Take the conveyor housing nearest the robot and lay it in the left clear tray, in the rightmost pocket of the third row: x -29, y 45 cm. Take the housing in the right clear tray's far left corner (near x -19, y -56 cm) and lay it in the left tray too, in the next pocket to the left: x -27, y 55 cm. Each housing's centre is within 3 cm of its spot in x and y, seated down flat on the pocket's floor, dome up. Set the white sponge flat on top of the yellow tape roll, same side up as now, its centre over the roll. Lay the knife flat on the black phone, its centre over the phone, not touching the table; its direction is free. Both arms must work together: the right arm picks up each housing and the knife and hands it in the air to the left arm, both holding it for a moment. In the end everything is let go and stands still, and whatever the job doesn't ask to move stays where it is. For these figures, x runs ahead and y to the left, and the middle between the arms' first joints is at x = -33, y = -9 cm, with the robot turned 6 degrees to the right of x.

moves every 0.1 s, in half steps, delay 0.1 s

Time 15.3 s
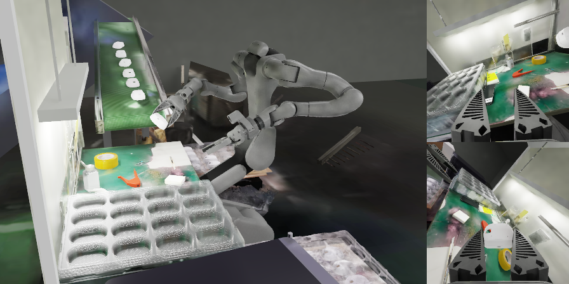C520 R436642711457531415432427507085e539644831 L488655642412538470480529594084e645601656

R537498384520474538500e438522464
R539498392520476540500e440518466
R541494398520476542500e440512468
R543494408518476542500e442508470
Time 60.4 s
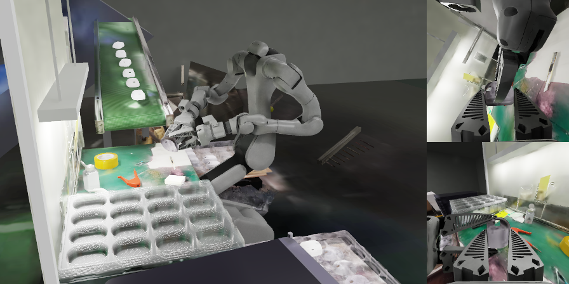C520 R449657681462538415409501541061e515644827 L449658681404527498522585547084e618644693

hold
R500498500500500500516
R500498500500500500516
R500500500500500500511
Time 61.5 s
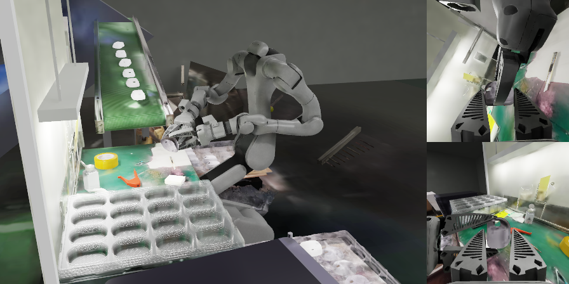C520 R449657681462538415409501541075e515644827 L449658681404527498522585547084e618644693

R506494516
R508496516
R506498510
R506498510
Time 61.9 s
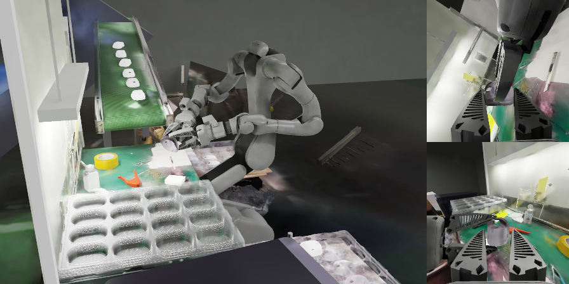C520 R450656684462538416409501541075e516642830 L449658681404527498522585547084e618644693

R506496512
R508496512
R506498510
R506496510
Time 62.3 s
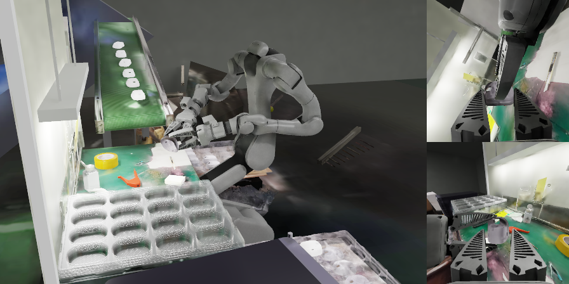C520 R451655686462538416409500541075e517641832 L449658681404527498522585547084e618644693

R506496508
R506498508
R504498508
R504498506
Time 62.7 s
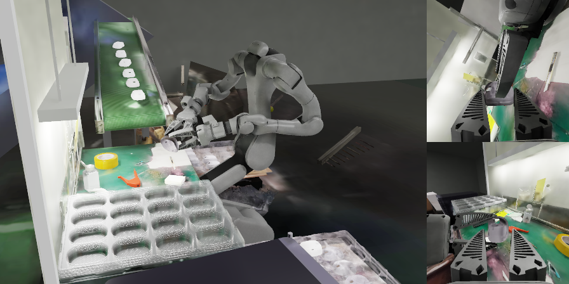C520 R452654688462538416409500541075e518640834 L449658681404527498522585547084e618644693

R504498506
R504496506
R504498506
R502498504
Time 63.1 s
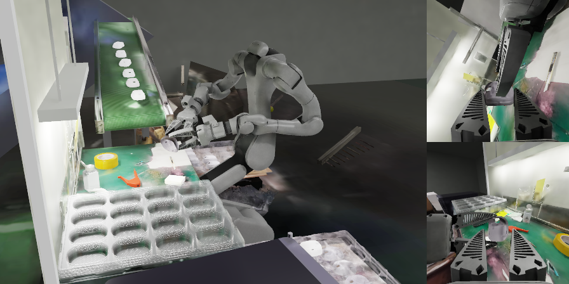C520 R452654689462538416409500541075e518639835 L449658681404527498522585547084e618644693

R502498504
R504496504
R504498506
R502498504
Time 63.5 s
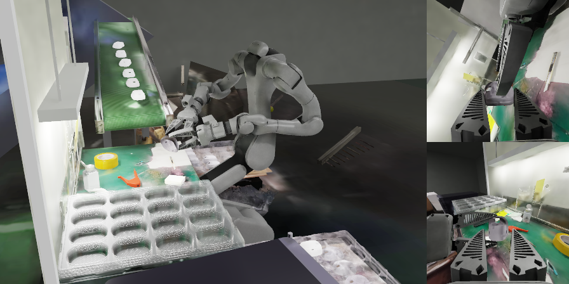C520 R452654689462538416409500541075e519638836 L449658681404527498522585547084e618644693

R502500504
R502498504
R504498504
R504496504
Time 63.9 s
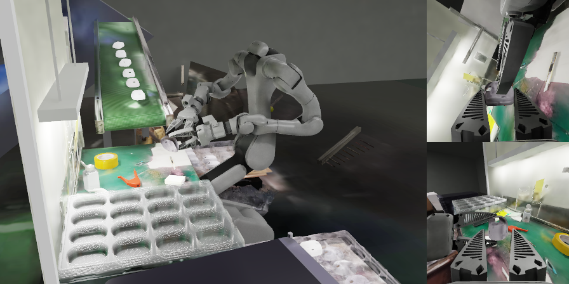C520 R453654690462538416409501541075e519638837 L449658681404527498522585547084e618644693

R502498504
hold
hold
hold
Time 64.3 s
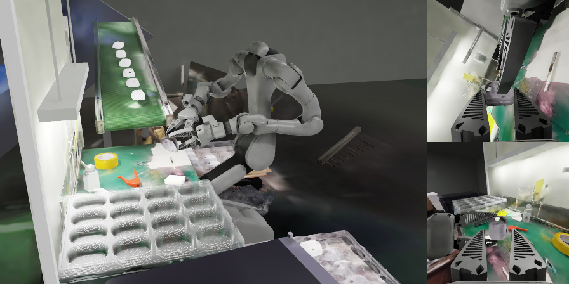C520 R453653690462538416409501541075e519637837 L449658681404527498522585547084e618644693

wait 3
L502502500e502498500
L508506502506500502500e510494502
L516512500514498504500e520486504
L524522496520498504500e528478506
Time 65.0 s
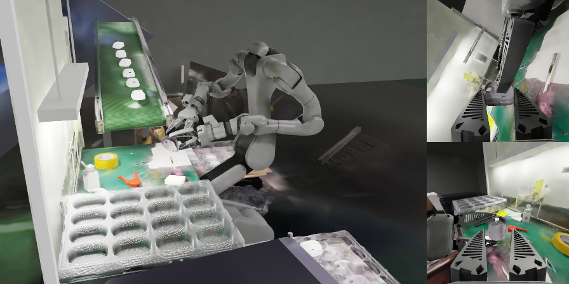C520 R453653691462538416409501541075e519637837 L451659681403525498521583551084e620642694

L534526488524496506500e534472508
L542524476528490508500e540466510
L554526460530486510500e544458510
L566526441532480510500e548454512
